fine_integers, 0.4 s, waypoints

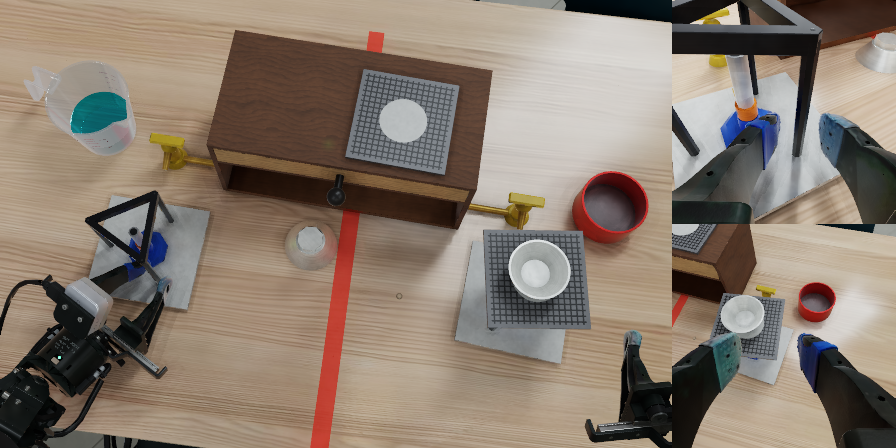R 223 -272 250, 83 22 -50, 25 -97 0, 35. L 259 202 37, 86 -46 -23, -47 -88 0, 26. Camera 66 -31 899, 31 5 -95, 16 -99 0
22335,-27241,25010,-25956,-3313,-14886,3546,25855,20225,3707,21849,-5405,17307,2562

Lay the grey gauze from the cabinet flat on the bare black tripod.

22331,-27232,24994,-25951,-3302,-14874,3616,24890,20728,3948,21871,-5379,17240,2780
